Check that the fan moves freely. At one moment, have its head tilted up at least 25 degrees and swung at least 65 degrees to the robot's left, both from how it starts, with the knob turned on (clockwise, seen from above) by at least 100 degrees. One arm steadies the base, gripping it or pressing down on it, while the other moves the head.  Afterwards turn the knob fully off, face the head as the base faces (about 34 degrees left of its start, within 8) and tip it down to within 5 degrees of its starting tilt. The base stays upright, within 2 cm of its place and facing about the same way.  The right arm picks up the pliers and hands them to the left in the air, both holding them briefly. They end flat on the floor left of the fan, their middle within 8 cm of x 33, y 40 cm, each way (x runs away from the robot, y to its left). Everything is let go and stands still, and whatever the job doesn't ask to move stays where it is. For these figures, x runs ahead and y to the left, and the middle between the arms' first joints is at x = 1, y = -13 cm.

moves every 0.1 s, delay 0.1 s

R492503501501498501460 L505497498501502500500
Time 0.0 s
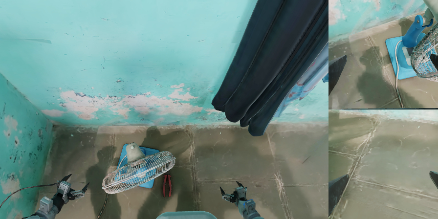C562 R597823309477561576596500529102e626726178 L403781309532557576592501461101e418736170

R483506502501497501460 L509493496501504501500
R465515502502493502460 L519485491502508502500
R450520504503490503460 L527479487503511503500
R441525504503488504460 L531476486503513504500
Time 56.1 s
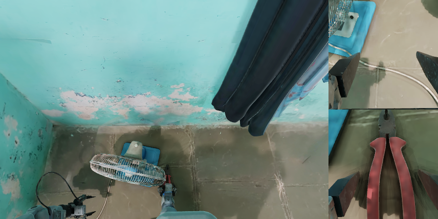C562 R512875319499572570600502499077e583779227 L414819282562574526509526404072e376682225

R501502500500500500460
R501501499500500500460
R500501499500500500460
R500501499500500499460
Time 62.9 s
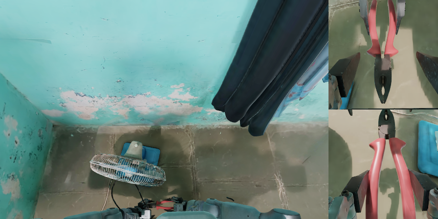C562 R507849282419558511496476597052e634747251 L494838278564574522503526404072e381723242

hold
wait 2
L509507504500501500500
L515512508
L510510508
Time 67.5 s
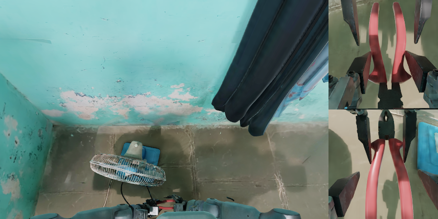C562 R506849282419557511496475597077e634747251 L504847282564574521501527404044e387736247

R505497499 L494500500
R509494498 L488500500
R518487497 L471503500500498501490
R525481496 L461504499500497500490
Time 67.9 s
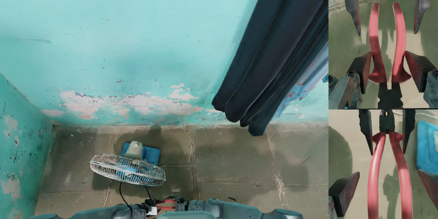C562 R510848281419557511496475597077e636744250 L501846282564573522502527404044e386733246

R539482498 L443509496498491499490
R546483501 L434510495497486497490
R545488504 L428513493496484498490
R538491504 L428513494496483497490e490479478
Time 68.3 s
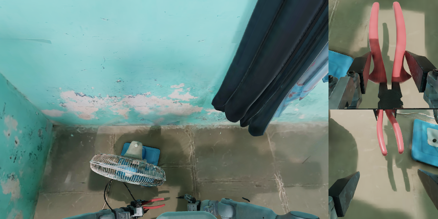C562 R528841281419557511496476597077e645732246 L477848282564570532520524405044e380722239

R525494503e508486490 L429513496497483497490e493484480
R517498503e504492492 L427515498496483498490
R506498501 L428515504496484498490
R502500499 L429515509497485497490
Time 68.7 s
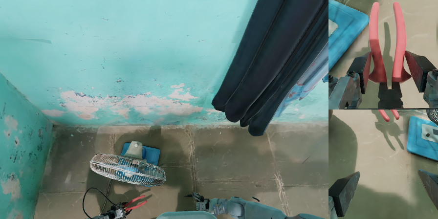C562 R535839283419557511496475597077e647727244 L454851282560567543542518411044e378717234

L429516514497485498490
L430517517497485499490
L434516522498486498490e503512491
L436517525497487497490e505517490
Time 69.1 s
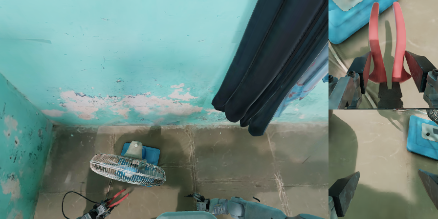C562 R536839282419557511496475597077e648727244 L429855288554565553562512422044e378718233

L434517528497486498490
L434516531498486499490
L436515532498487499490
L436514534499487498490
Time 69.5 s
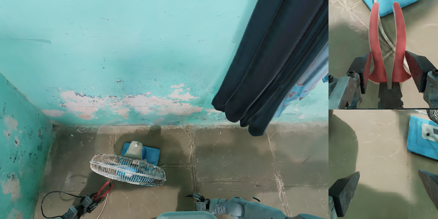C562 R536839282419557511496475597077e648727244 L406862299547565560577504436044e381727232

L438516532499488499490e519537497
L441518529498488500490e524542499
L457518517499491500490
L474519506500495502490
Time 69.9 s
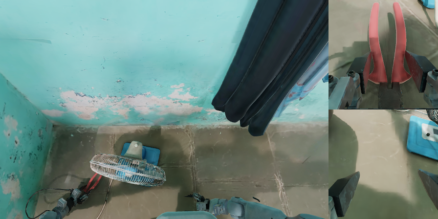C562 R536839282419557511496475597077e648727244 L385869311540564566586499449044e390742233

L487517501
L492513500
L492508500
L492506498
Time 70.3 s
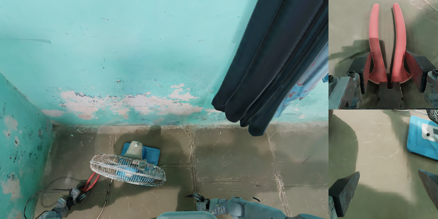C562 R536839282419557511496475597077e648727244 L384874312538563567587500450044e396750236

L495506495
L496506494
L496506493
L497506492
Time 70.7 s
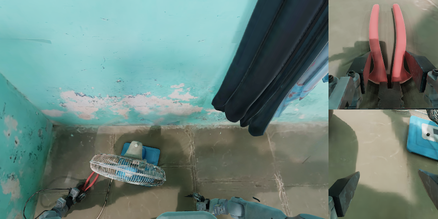C562 R536839282419557511496475597077e648727244 L383874313538563568587501451044e397751237

L497506492
L497506492
L497506492
L497506492
L497506492
L497506492
L497506492
L497506492
L497506492
L497506492497500500523
L497506492497500500523
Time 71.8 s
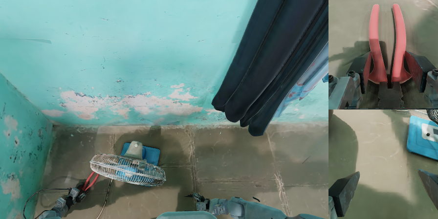C562 R536839282419557511496475597077e648727244 L383874313538563568587501451044e397751237

L497505493498500501520
L498501497499500501506
L500500497
hold
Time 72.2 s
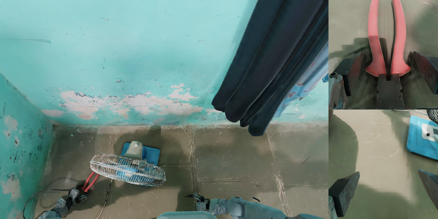C562 R536839282419557511496475597077e648727244 L382875312537565567587500451065e397751237

hold
L499493499
L498487498
L497475494
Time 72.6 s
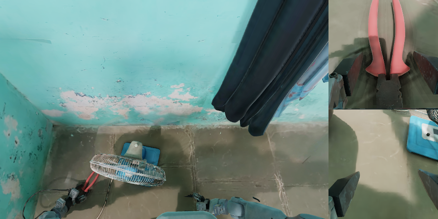C562 R536839282419557511496475597077e648727244 L381873311536565567587501451065e393746235

L500467492
L497460486e473457476
L497458481e477456476
L496467485
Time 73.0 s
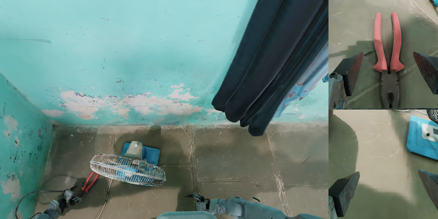C562 R536839282419557511496475597077e648727244 L378860307537565566587501451065e385733228

L498478490
L503490495
L502497499
L502499502
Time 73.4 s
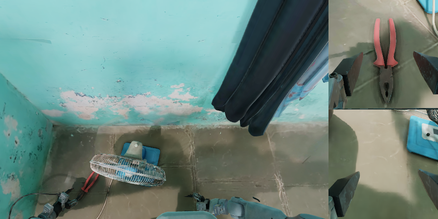C562 R536839282419557511496475597077e648727244 L377853303537565566587500451065e381724225

L501499502
L501499502
L501499502
hold
hold
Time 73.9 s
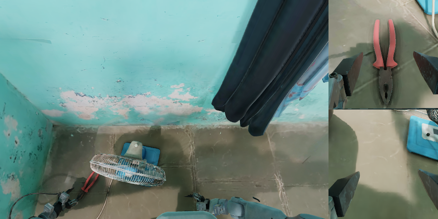C562 R536839282419557511496475597077e648727244 L377852303537565566587500451065e381724225

hold
hold
hold
hold
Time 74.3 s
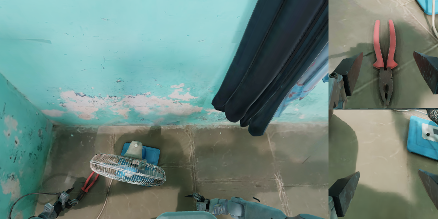C562 R536839282419557511496475597077e648727244 L377852303537565566587500451065e381724225

hold
hold
hold
hold
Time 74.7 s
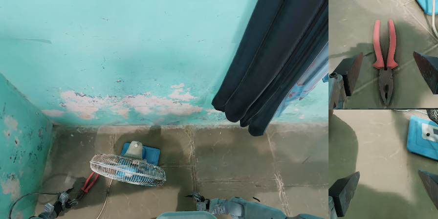C562 R536839282419557511496475597077e648727244 L377852303537565566587500451065e380724225

hold
hold
hold
hold
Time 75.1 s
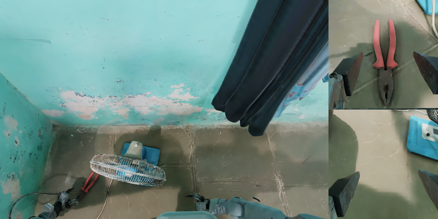C562 R536839282419557511496475597077e648727244 L377852303537565566587500451065e380724225

done
